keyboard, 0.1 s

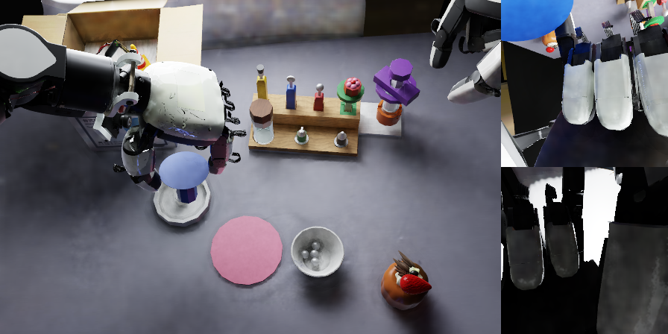R 196 518 391, -82 52 -22, 21 -8 -97, 38, tips 40 103 69, 43 40 74, 22 73 5, 37 71 -9, 48 71 -25. L -125 576 306, 11 75 -65, 94 14 32, 59, tips 43 -114 73, 43 -29 76, 22 -72 11, 34 -72 -3, 47 -70 -18. Camera 712, -7 88 47, 100 8 0

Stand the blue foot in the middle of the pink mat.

R> a1 f2 s4 k1 e3 j2 x1 L> d5 r8 s7 k3 j1 x13
